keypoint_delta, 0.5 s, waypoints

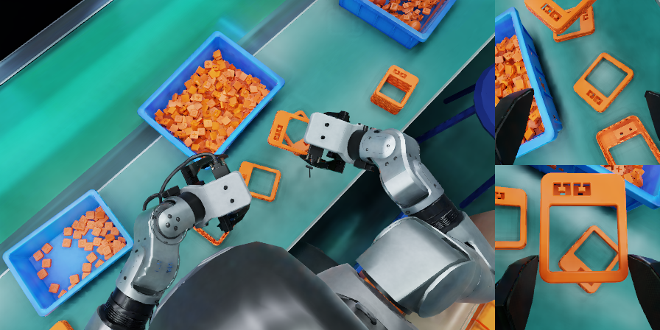R 114 667 252, -57 73 39, 32 -24 92, 63. L -22 638 163, 56 65 51, 41 32 -85, 81. Camera 776, 0 96 29, 100 0 0

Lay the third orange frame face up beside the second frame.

R439485499537513419427505391 L499499501502501499497496505
